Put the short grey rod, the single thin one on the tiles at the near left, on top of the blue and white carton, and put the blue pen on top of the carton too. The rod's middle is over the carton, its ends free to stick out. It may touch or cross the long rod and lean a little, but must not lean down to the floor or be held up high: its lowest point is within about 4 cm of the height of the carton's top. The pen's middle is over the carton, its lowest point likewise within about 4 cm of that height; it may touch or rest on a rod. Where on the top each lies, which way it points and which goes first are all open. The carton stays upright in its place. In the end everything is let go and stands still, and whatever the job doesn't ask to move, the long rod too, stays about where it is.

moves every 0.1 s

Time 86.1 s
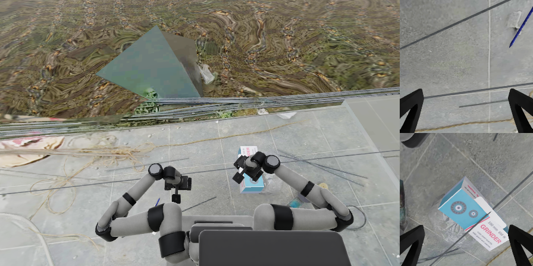C556 R561762368499600499426500567089e623700300 L473782354500600501400500499089e414725294

R506500500 L498502499499497500500
R510501500 L496504498499494500500
R515501502 L495505498498492500500e495480498
R516502502e499482493 L497505496498492500500e495476500
R512502501e498482494 L495502498499494501500
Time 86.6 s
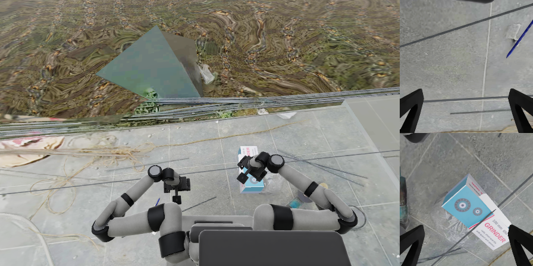C556 R566763367499600498426501567089e624696298 L471785353500600497401500488089e413720293

R512498502 L495501501500494501500
R512496505 L497504498499493499500
R515500502 L497503497499493499500e498481499
R515500502 L496505495498493500500e498480500
R514500502 L495504497498493500500
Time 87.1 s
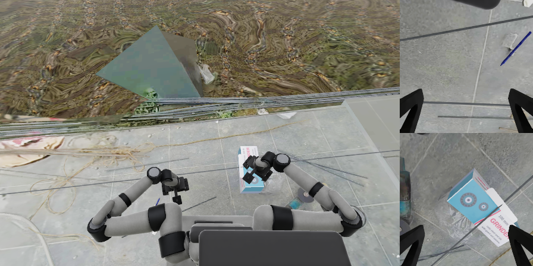C556 R573763368500600499425500567089e624692295 L469787352501600495403500476089e412713292

R514500502 L495501502500493500495
R514501502 L496504499499492500495
R514502501 L496504497498492499500
R514501501e498492496 L497504496498493499500
R513501502e498492497 L496505496498493499500
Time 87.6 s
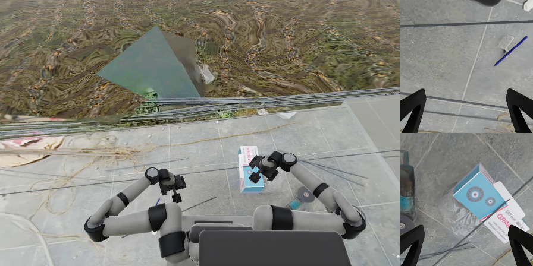C556 R581764368499600498426501567089e624689293 L465788353501600495407499463084e411709291

R513499503 L497505496498492499494
R512498503 L497505495498492499494
R514500502 L498506494498492499500
R515501502 L498505495497492499500
R514502501 L498505495497493498500
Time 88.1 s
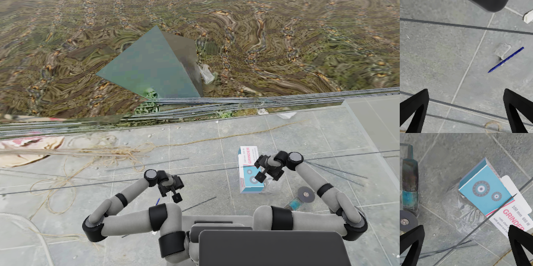C556 R588764369499600499426500567089e623687292 L464790352504600493413500451078e411705291

R514501502 L497505496498493498495e502489500
R515501502 L494506496498492499495
R515501502 L493501504501492500500
R515502501 L494498508502491500500
R514502502 L494504499499492500500
